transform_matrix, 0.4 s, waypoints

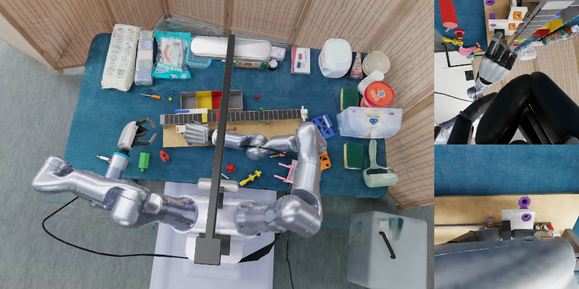R 336 112 74, 24 4 -97, -11 99 1, 12, tips -9 103 111, -23 122 132, -28 81 85, -45 82 78, -63 85 73. L 292 256 205, 33 -91 -26, 94 30 14, 20, tips -5 94 117, 14 117 145, 16 84 79, 34 89 74, 51 87 66. Camera -70 -10 1304, 29 3 -96, 9 -100 0
right matrix: -0.963 -0.114 0.244 0.336 -0.109 0.993 0.035 0.112 -0.247 0.007 -0.969 0.074; gripper: 0.012; thumb: -0.009 0.103 0.111; index: -0.023 0.122 0.132; middle: -0.028 0.081 0.085; ring: -0.045 0.082 0.078; little: -0.063 0.085 0.073
left matrix: 0.050 0.944 0.327 0.292 0.292 0.299 -0.908 0.256 -0.955 0.141 -0.260 0.205; gripper: 0.020; thumb: -0.005 0.094 0.117; index: 0.014 0.117 0.145; middle: 0.016 0.084 0.079; ring: 0.034 0.089 0.074; little: 0.051 0.087 0.066

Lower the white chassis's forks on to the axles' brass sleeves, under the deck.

right matrix: -0.964 -0.114 0.239 0.336 -0.110 0.994 0.028 0.110 -0.241 0.000 -0.971 0.070; gripper: 0.000; thumb: -0.010 0.102 0.112
left matrix: 0.050 0.944 0.326 0.292 0.290 0.299 -0.909 0.256 -0.956 0.140 -0.259 0.205; gripper: 0.025; thumb: -0.005 0.094 0.116; index: 0.014 0.116 0.145
